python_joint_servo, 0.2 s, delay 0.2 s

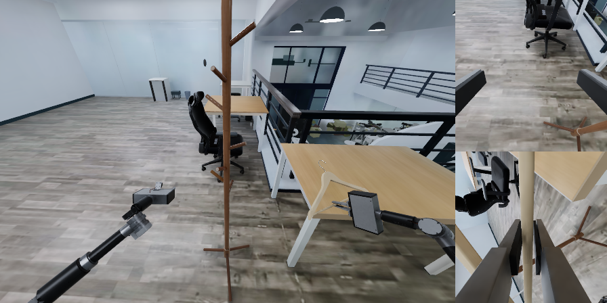R joints 103 -41 -89 -85 80 54 54, 637 -523 897, 74 39 -56, -53 -19 -83, 8. L joints -99 -71 130 -111 24 62 -50, 717 332 907, 87 0 -50, -1 -100 -1, 81. Torso joints 568. Base. Head 0 32. Camera 136 -1 1519, 84 1 -54, 1 -100 0
right.servo_j([1.804, -0.724, -1.562, -1.490, 1.405, 0.937, 0.951])
right.gripper.move(0.008)
left.servo_j([-1.720, -1.247, 2.274, -1.939, 0.412, 1.084, -0.878])
left.gripper.move(0.081)
torso.move(0.568)
base.move(0.000, 0.000, 0.000)
head.move(0.000, 0.559)

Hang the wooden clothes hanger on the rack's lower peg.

right.servo_j([1.784, -0.850, -1.551, -1.514, 1.640, 0.897, 0.626])
right.gripper.move(0.000)
left.gripper.move(0.082)
